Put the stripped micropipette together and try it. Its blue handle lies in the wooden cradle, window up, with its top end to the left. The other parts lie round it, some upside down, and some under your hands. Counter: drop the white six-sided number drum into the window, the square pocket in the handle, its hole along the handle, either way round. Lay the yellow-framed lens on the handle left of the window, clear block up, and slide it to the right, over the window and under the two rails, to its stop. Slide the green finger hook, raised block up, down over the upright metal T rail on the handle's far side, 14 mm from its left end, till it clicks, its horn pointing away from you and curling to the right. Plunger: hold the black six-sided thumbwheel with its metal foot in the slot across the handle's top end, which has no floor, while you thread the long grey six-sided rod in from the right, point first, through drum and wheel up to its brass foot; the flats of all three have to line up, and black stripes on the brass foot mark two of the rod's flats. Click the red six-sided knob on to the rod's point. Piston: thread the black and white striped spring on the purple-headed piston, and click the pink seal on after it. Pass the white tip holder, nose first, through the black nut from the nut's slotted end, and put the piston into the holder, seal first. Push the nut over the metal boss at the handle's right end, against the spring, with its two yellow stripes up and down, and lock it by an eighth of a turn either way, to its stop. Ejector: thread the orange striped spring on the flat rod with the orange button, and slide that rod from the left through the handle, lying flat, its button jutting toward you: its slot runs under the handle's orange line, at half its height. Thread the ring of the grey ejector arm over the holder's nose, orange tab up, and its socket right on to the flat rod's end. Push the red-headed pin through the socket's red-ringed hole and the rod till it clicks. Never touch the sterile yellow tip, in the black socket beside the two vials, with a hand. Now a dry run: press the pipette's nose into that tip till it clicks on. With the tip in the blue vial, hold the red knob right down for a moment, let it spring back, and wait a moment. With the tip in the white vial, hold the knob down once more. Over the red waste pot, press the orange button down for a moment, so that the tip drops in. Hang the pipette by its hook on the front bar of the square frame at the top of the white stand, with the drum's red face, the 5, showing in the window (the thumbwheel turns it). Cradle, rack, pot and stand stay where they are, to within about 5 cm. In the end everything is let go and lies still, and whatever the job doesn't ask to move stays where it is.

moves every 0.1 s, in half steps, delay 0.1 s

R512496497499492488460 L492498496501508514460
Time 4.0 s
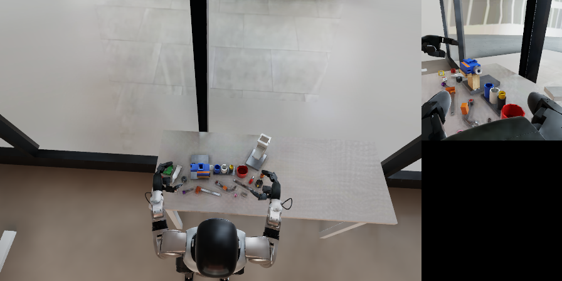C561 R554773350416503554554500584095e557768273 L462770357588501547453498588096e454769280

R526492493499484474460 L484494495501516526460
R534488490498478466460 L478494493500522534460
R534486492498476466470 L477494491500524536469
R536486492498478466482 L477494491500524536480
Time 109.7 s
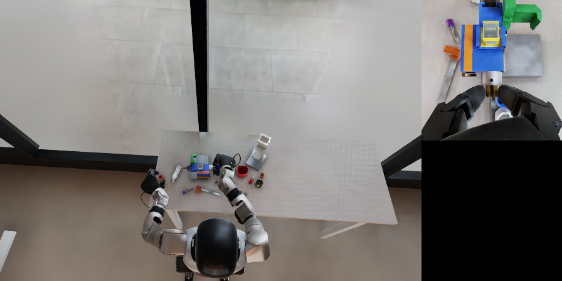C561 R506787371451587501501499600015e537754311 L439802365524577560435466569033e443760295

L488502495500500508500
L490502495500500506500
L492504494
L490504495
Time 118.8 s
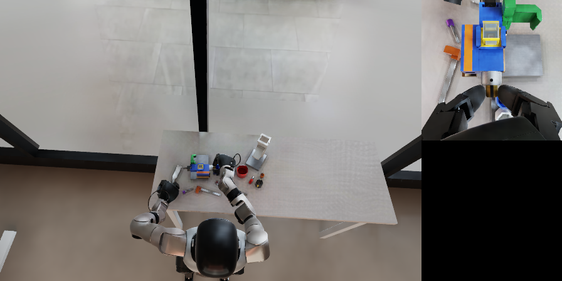C561 R506787371451587501501499600015e537754311 L446808351460577550576497565029e435750298

L500492498500500500505
L504486496500500500505
L510478491500500500505
L511472489500500500505
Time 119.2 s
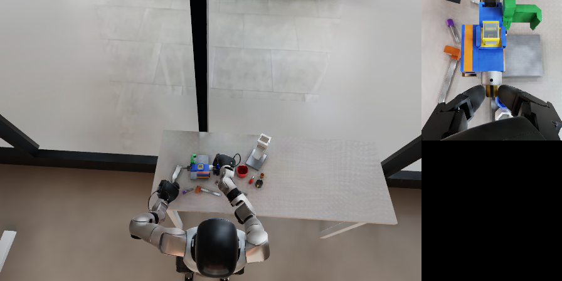C561 R506787371451587501501499600015e537754311 L447806350460577550575497566030e434748297

L512472491489502491511
L510474493479502481511
L510480495470500474509
L510482495470500472507
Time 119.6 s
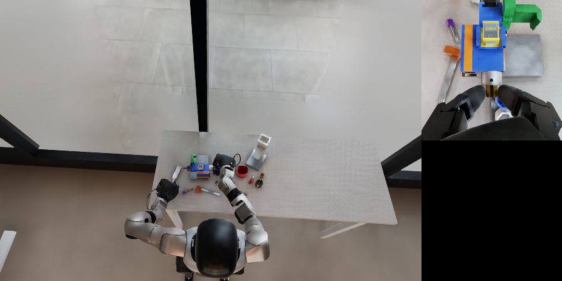C561 R506787371451587501501499600015e537754311 L447801349466584543576498565034e431742297

L506486502470500470506
L498490506468500470506
L494500508468500470505
L492510508470498472505
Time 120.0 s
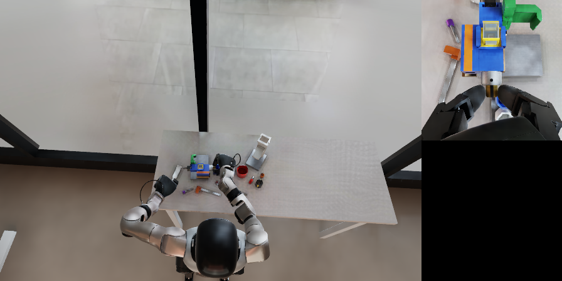C561 R506787371451587501501499600015e537754311 L447799350480594527576497565036e430738298

L492514506472498473505
L496514506475498475505
L496508504481498479505
L496508504481496481505
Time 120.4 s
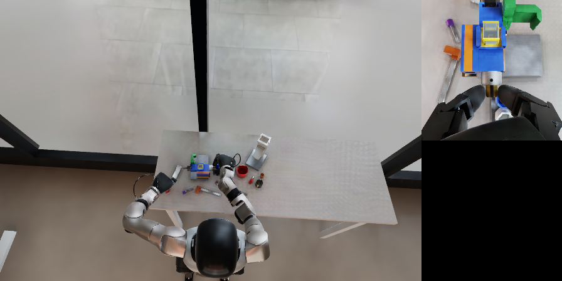C561 R506787371451587501501499600015e537754311 L447802350492599513576497565036e431738301

L496510502481496479505
L498508504483496481500
L494502502489496489500
L494496504496498494500
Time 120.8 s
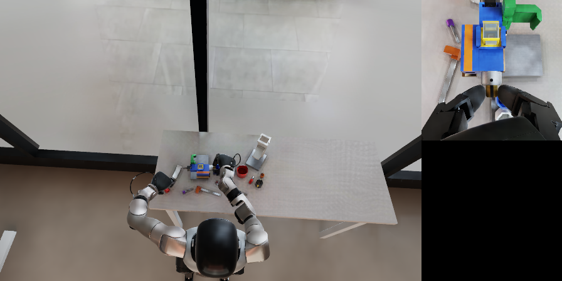C561 R506787371451587501501499600015e537754311 L447804350502600502575497566036e434741304

L498496504
L500494506
L500494506
L500494506
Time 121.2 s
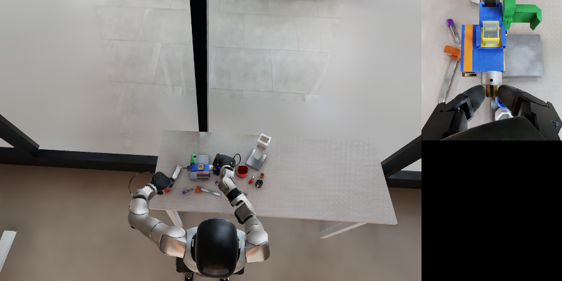C561 R506787371451587501501499600015e537754311 L446804350503600500575498566036e434741305

L500496504
hold
hold
hold
